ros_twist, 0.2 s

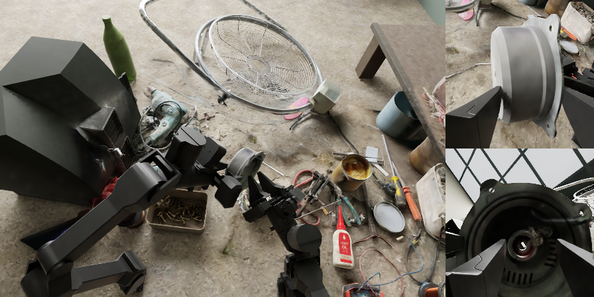R 236 -99 270, 79 56 24, 58 -58 -57, 43. L 227 -31 307, 42 -70 -58, -72 -64 26, 48. Camera -85 -18 898, 54 2 -84, 7 -100 3

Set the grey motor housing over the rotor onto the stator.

right_twist: {linear: {x: -0.027, y: -0.048, z: 0.001}, angular: {x: -0.06, y: 0.33, z: -0.14}}
right_gripper: {position: 0.044}
left_twist: {linear: {x: 0.000, y: 0.000, z: 0.000}, angular: {x: 0.00, y: 0.00, z: 0.00}}
left_gripper: {position: 0.004}
